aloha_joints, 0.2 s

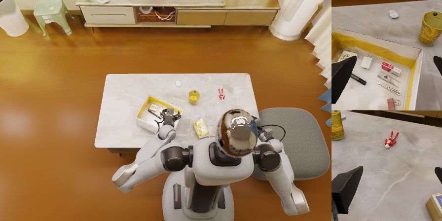R joints -104 58 50 109 27 -3 -25, 395 -337 167, 86 31 -39, 35 -94 2, 91. L joints 81 -39 -16 -136 -58 32 -40, 423 216 239, 81 -12 -57, -13 -99 1, 98. Camera -263 254 1584, 45 0 -89, 0 -100 0
[1.419, -0.682, -0.278, -2.381, -1.011, 0.556, -0.696, 1.00, -1.815, 1.004, 0.867, 1.906, 0.467, -0.056, -0.436, 0.92]

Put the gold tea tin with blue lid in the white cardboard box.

[1.419, -0.682, -0.278, -2.381, -1.011, 0.556, -0.696, 1.00, -1.797, 0.946, 0.893, 1.785, 0.496, -0.005, -0.529, 0.85]
